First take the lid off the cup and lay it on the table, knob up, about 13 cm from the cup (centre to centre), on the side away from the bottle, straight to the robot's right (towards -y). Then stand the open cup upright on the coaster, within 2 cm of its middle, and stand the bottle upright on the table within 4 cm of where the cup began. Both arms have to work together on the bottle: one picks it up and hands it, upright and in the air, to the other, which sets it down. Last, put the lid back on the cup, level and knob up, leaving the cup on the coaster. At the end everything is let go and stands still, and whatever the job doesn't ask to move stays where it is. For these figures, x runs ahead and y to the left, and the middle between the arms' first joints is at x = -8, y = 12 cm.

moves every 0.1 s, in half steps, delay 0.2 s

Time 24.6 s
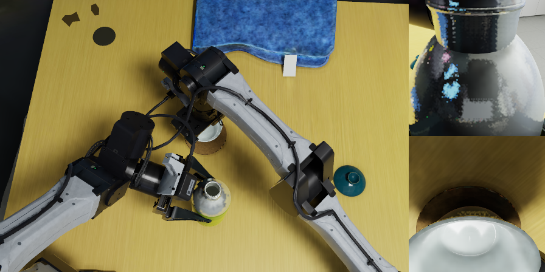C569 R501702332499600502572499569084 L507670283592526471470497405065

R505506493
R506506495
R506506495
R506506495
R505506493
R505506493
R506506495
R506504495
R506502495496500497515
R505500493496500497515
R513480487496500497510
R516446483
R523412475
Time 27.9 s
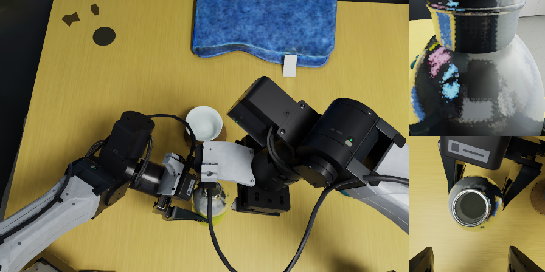C569 R513647283461592493501507600057 L507670283592526471470497405065

R474442506515502530500
R477446507514502529500
R479456508514500524500
R480474510511500517500
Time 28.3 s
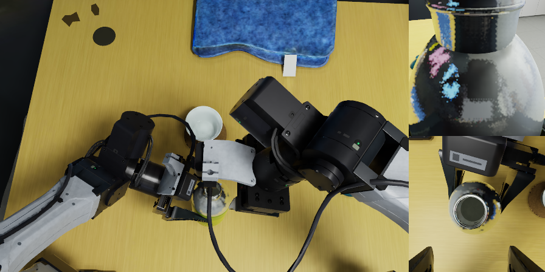C569 R512643282455589496502505600057 L507670283592526471470497405065

R481492512507500510500
R487502509
R493504508
R497502504
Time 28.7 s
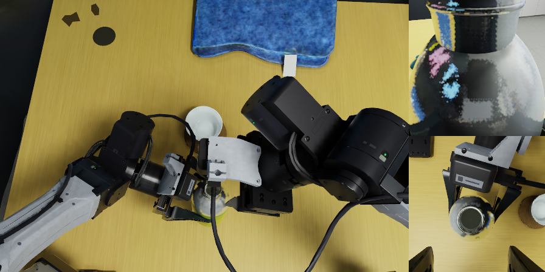C569 R510639283448586501502500600057 L507670283592526471470497405065

hold
R501504502
R501504502
hold
